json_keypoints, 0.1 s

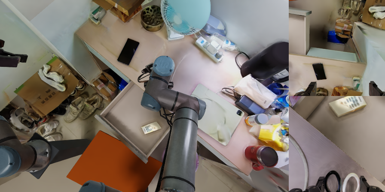R 617 -20 38, 0 0 -100, -54 84 0, 61. L 374 374 427, 47 1 -88, -2 100 1, 88. Camera 384 -91 874, 19 13 -97, 55 -84 0
{"right": {"points": [616.9, -20.4, 157.8, 638.6, -54.4, 37.8, 595.5, 13.7, 37.8]}, "left": {"points": [317.5, 372.7, 532.5, 372.8, 428.2, 426.9, 375.0, 320.6, 426.3]}}

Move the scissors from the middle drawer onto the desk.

{"right": {"points": [620.2, -21.4, 155.6, 630.7, -38.8, 35.6, 610.1, -3.8, 35.5]}}
